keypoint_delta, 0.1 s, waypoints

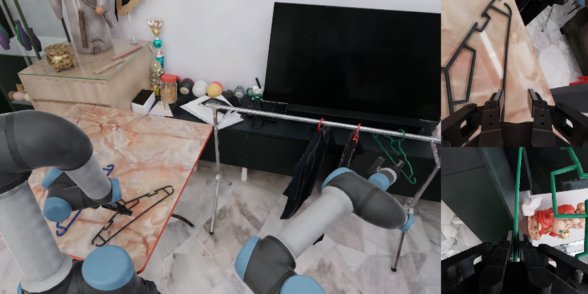R 861 1004 1029, 71 28 64, 32 -95 6, 6. L -361 918 699, 67 73 9, 65 -54 -54, 33. Camera 1710, 0 65 76, 100 0 0

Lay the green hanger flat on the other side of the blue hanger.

R493477481502495499499507499 L500501501498501501504496497
